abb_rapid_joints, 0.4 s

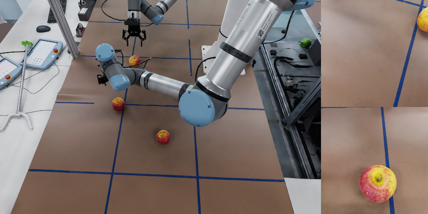R joints 41 -40 60 -38 128 -12, 575 -10 92, 1 50 -86, 100 -2 -1, 88. L joints -59 -119 -73 -130 -135 12, 650 336 131, 9 -32 -94, -94 -34 2, 88. Camera 375 1112 1006, 2 -58 -82, -100 -3 0
T_ROB_R: MoveAbsJ [41.1,-40.4,59.6,-38.3,127.9,-11.6], vmax, fine, tool0;
T_ROB_R: g_MoveTo 87.6;
T_ROB_L: MoveAbsJ [-58.9,-119.5,-73.1,-130.0,-135.4,12.2], vmax, fine, tool0;
T_ROB_L: g_MoveTo 87.6;

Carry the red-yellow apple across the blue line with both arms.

T_ROB_L: MoveAbsJ [-48.8,-127.3,-66.6,-143.4,-134.7,14.7], vmax, fine, tool0;
